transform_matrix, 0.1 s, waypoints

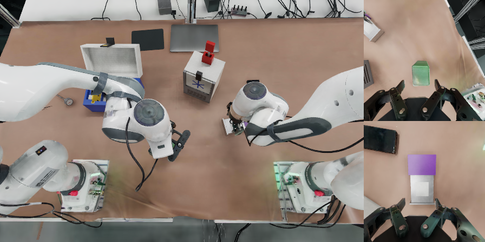R 259 -195 60, 0 0 -100, -98 -20 0, 85. L 136 124 189, 0 0 -100, -86 51 0, 84. Camera -16 32 933, 31 2 -95, 0 -100 -2
right matrix: 0.201 -0.980 -0.004 0.259 -0.980 -0.201 0.000 -0.195 -0.001 0.004 -1.000 0.060; gripper: 0.085
left matrix: -0.511 -0.860 0.000 0.136 -0.860 0.511 0.003 0.124 -0.002 0.001 -1.000 0.189; gripper: 0.084

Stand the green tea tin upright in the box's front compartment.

right matrix: 0.203 -0.979 -0.003 0.258 -0.979 -0.203 -0.003 -0.198 0.003 0.004 -1.000 0.062; gripper: 0.084
left matrix: -0.514 -0.858 0.007 0.136 -0.858 0.514 0.003 0.124 -0.006 -0.005 -1.000 0.186
